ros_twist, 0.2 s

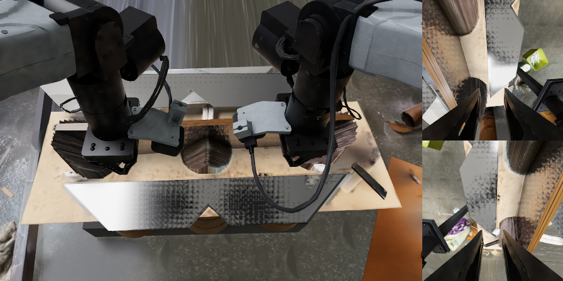R 277 -139 116, -8 -3 -100, 100 2 -8, 33. L 276 137 111, -9 4 -100, -100 -2 9, 41. Camera 58 6 547, 49 -2 -87, -3 -100 1

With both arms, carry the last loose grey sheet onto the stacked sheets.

right_twist: {linear: {x: -0.007, y: 0.003, z: -0.085}, angular: {x: 0.02, y: 0.04, z: -0.01}}
right_gripper: {position: 0.033}
left_twist: {linear: {x: -0.006, y: -0.003, z: -0.080}, angular: {x: 0.00, y: 0.03, z: 0.00}}
left_gripper: {position: 0.040}
